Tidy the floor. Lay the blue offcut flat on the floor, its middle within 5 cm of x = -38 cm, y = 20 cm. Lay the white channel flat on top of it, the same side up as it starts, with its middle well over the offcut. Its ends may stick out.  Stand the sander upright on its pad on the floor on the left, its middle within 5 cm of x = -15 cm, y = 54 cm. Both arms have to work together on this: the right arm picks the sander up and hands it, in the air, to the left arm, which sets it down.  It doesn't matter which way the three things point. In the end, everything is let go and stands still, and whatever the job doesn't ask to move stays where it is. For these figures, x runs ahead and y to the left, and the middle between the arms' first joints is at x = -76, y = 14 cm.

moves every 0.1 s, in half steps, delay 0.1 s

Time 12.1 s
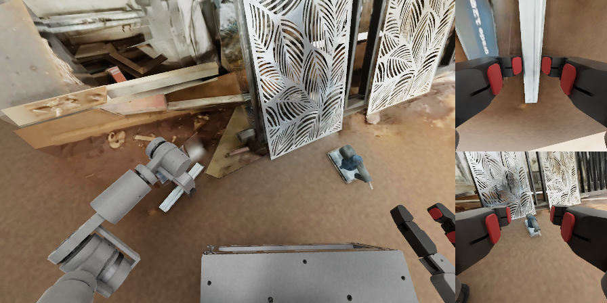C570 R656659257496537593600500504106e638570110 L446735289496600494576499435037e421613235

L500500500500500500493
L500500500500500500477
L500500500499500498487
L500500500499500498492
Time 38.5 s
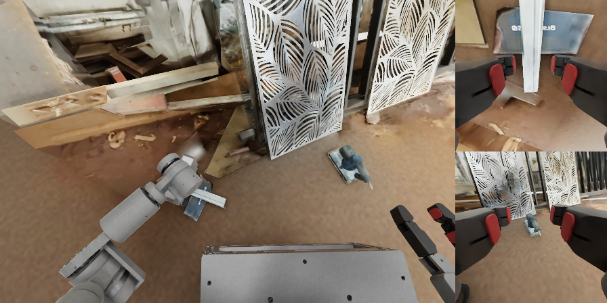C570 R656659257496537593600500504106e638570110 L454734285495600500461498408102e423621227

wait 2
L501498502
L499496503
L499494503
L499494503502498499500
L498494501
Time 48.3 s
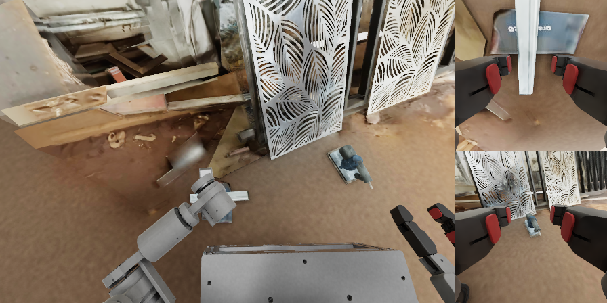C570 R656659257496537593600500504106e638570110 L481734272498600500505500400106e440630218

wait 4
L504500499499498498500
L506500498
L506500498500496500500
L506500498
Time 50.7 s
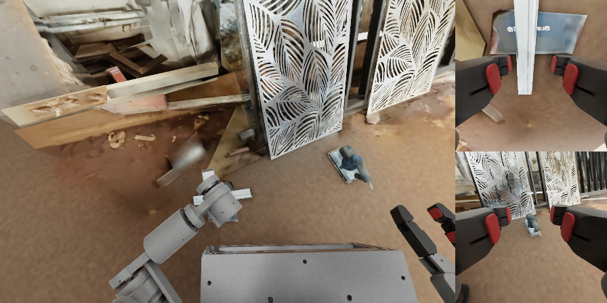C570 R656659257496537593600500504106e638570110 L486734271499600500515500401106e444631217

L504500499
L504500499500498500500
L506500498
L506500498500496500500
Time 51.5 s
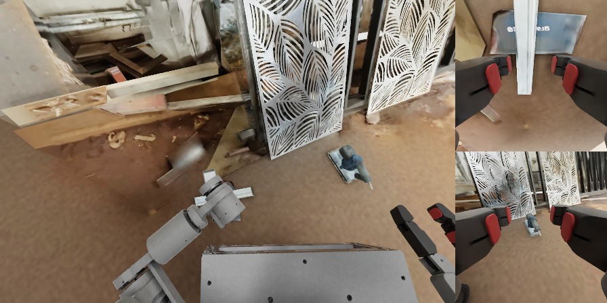C570 R656659257496537593600500504106e638570110 L488733270499600500519500402106e446631217

L504500499
hold
L504502499
L504502499500496500500
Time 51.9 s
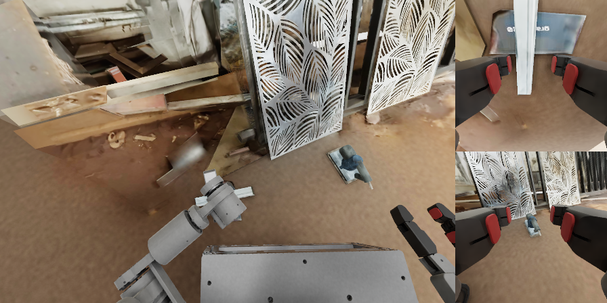C570 R656659257496537593600500504106e638570110 L489734270499600500521500402106e447631217

L504500499
L504500499e496496508
L504500501500496500500e494496508
L506500500
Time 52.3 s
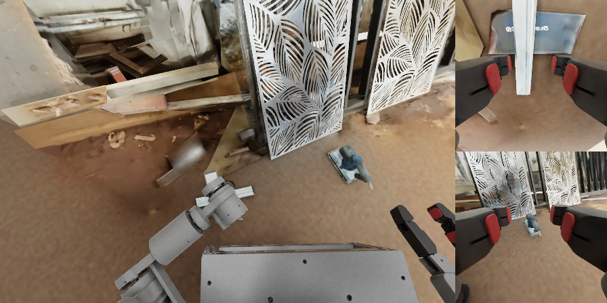C570 R656659257496537593600500504106e638570110 L490734269500600500523500403106e447631217

L504500499
L504500499500496500500
L506500498
L506500500
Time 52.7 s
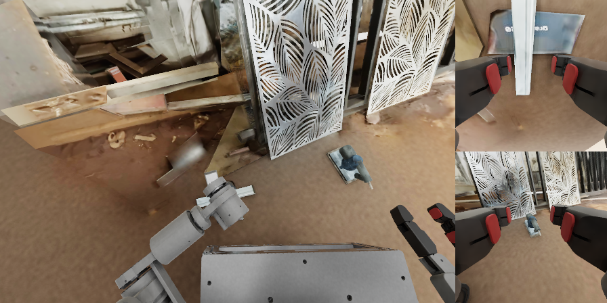C570 R656659257496537593600500504106e638570110 L491734269500600500525500403106e447631217

L504500501500498500500
L504500499500496500500
L504500499
L504500501500496500500
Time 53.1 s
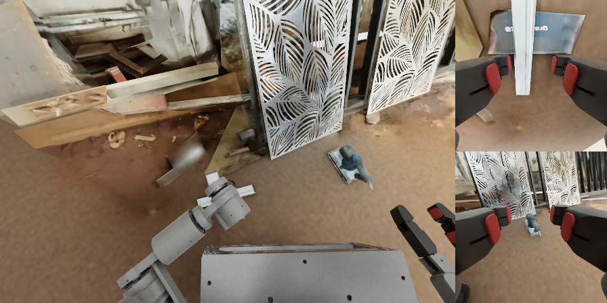C570 R656659257496537593600500504106e638570110 L492734269500600500527500404106e448631217

L504500501
L506500500e494498506
L506500500500496500500e494496506
L504500499
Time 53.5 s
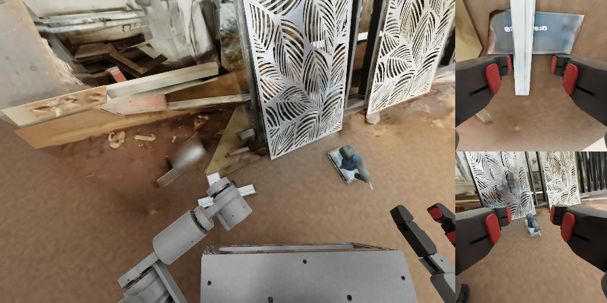C570 R656659257496537593600500504106e638570110 L493734269500600500529500404106e449631218

hold
L502500499
L504500501500498500500
L506500500500496500500
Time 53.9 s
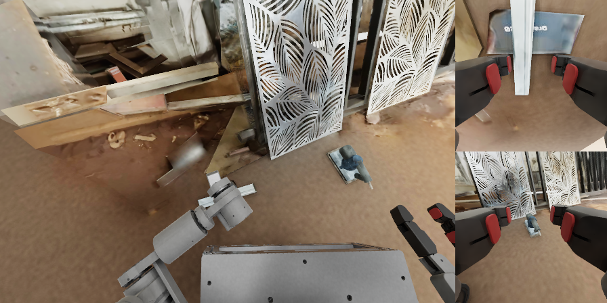C570 R656659257496537593600500504106e638570110 L493734269499600500530500405106e449631218

L506500500
L504500501499498498500
L504500501
L506500500500498500500
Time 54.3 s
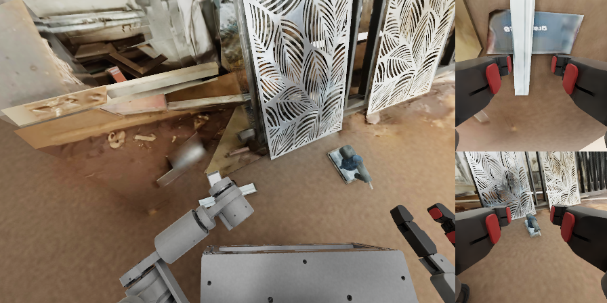C570 R656659257496537593600500504106e638570110 L494734269500600499532499405106e449631218

L504500501
L506500500500498500500
L504500501
L504500501502498499500
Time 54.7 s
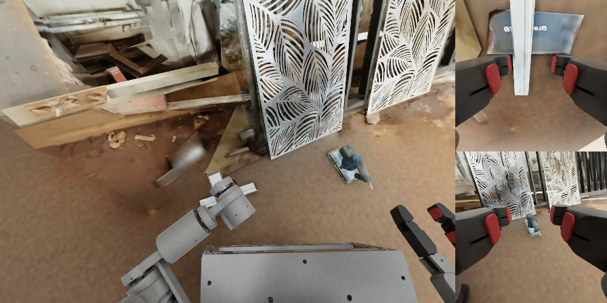C570 R656659257496537593600500504106e638570110 L495734269500600499534499406106e450631218

L506500500502496499500
L505498503e494496508
Le495494510
L503500501
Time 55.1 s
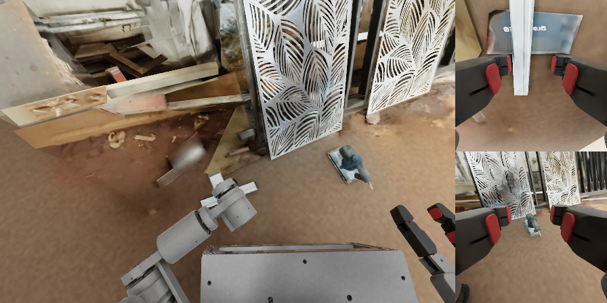C570 R656659257496537593600500504106e638570110 L497734269500600500536500407106e450631219

L504500501
L504500501
L504500501
L505500503500498500500
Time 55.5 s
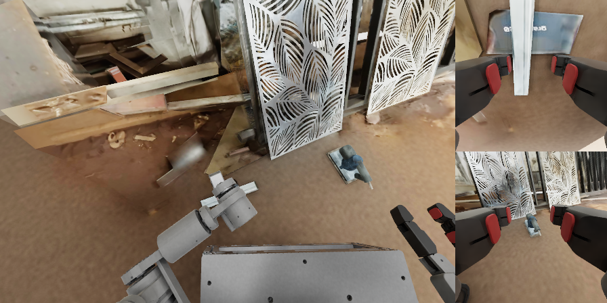C570 R656659257496537593600500504106e638570110 L497734269500600500536500407106e450630219

L505500503
L504500501
L506500500
L506500500
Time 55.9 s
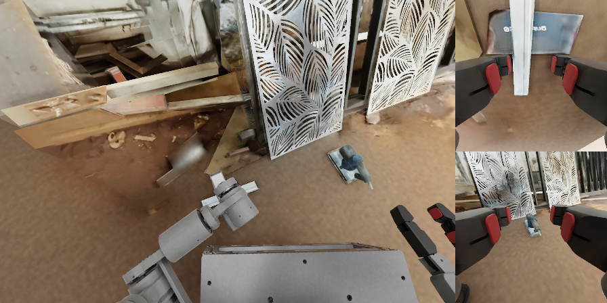C570 R656659257496537593600500504106e638570110 L498734269500600500537500407106e451630219

hold
hold
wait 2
L501500504
L503500503
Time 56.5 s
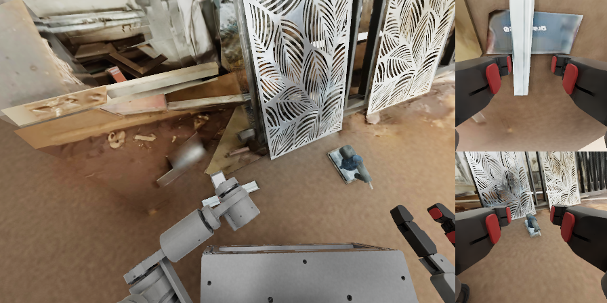C570 R656659257496537593600500504106e638570110 L498734269500600500537500407106e452630220

L505500503
L503500503500502500500
L503500503500504500500
L505500503
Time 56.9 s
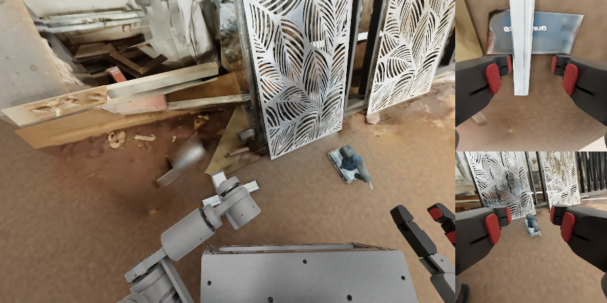C570 R656659257496537593600500504106e638570110 L499734270500600500536500407106e452630220

L505500503499504498500
L505500503
L503500503
L503500503500504500500
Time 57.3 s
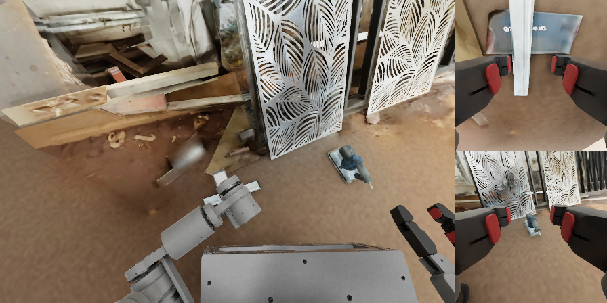C570 R656659257496537593600500504106e638570110 L500734271501600500534500406106e452629221

L503500503
L503500503
L505500503500502500500
L505500503
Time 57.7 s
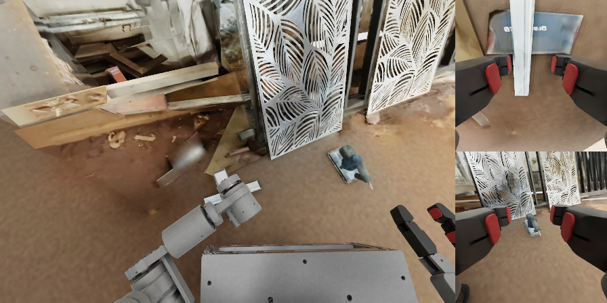C570 R656659257496537593600500504106e638570110 L501734271501600500533500405106e453629222

L505500503500504500500
L505500503
L505500503500504500500
L503500503
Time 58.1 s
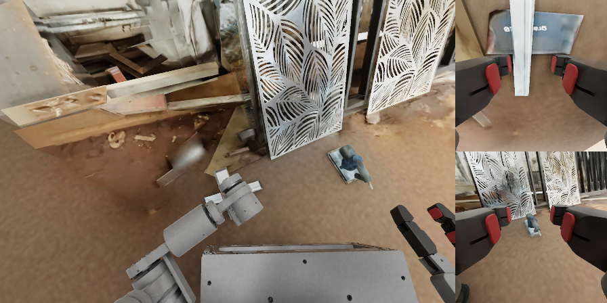C570 R656659257496537593600500504106e638570110 L501734272501600500531500405106e454628223

L503500503
L505500503500504500500
L505500503
Re500500500 Le490492516
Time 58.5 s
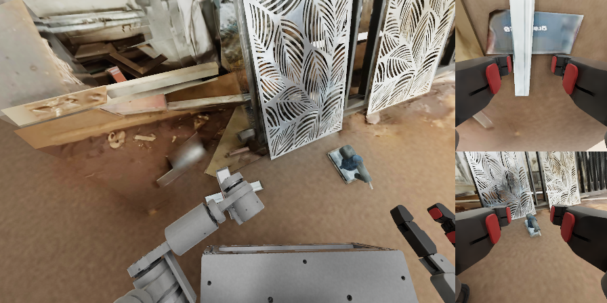C570 R656659257496537593600500504106e638570110 L502734273501600500529500404106e454628224

L503500501
L503500503500504500500
L503500503
L503500503
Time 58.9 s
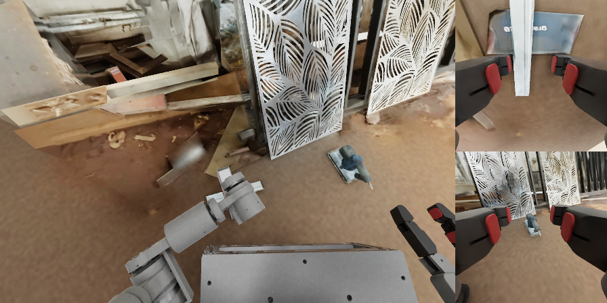C570 R656659257496537593600500504106e638570110 L503734273501600500528500404106e453627226

Re500500500 Le500496506
L503500501500504500500
L504500501
L503500503
